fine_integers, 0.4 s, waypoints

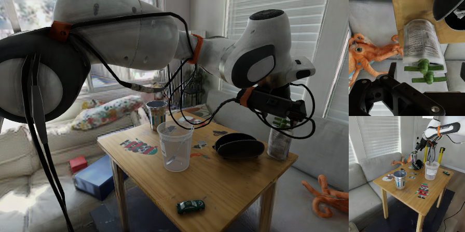R 766 -271 145, 48 -6 -88, 15 99 1, 88. Camera 132 -453 413, 64 67 -39, 72 -70 -2
76635,-27063,14453,2012,26321,-324,8840

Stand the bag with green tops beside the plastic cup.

79585,-27605,11197,1843,26144,-470,8791
